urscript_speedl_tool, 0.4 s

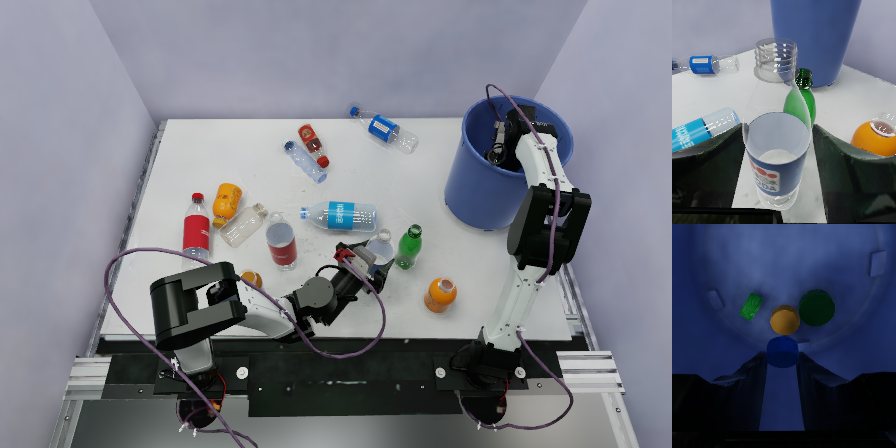R 395 865 598, 0 97 23, 98 4 -17, 28. L 93 781 397, 65 -12 75, 76 3 -65, 61. Camera 951, 0 86 51, 100 0 0

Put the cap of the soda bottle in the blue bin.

speedl(in_tool([-0.016, 0.005, 0.038, -0.01, -0.05, -0.01]), a=5) # right
rq_move(255) # right
speedl(in_tool([-0.016, -0.001, -0.003, 0.01, -0.01, 0.00]), a=5) # left
rq_move(197) # left
